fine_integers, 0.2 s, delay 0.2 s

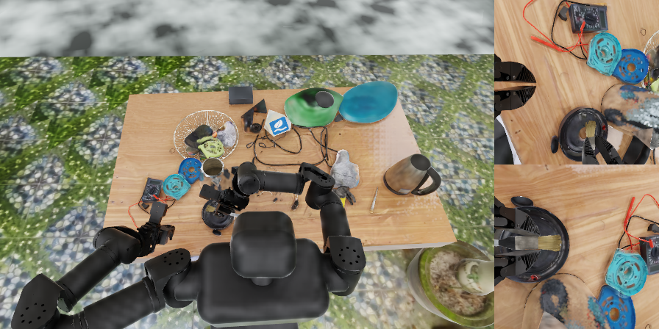R 325 153 76, 12 38 -92, 95 -31 0, 23. L 235 341 123, 40 -14 -90, -33 -94 0, 4. Camera -88 49 1253, 48 -3 -88, -5 -100 1
32520,15259,7607,-23108,-16781,-4810,2272,23510,34063,12296,29503,-5082,6596,353

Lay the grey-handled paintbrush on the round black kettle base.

33695,19112,4566,-23265,-16746,-4735,0,23508,34071,12291,29488,-5090,6594,292
